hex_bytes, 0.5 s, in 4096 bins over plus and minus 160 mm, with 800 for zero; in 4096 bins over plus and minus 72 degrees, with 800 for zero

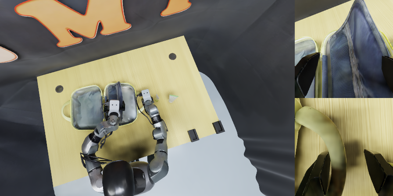R -12 1021 228, -14 84 53, 97 0 25, 44. L -195 854 170, -8 56 83, 98 19 -4, 82. Camera 1057, 0 98 22, 100 0 0

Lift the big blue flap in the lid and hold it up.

8DC8214CC7C3A5D82475383149874775483371D005
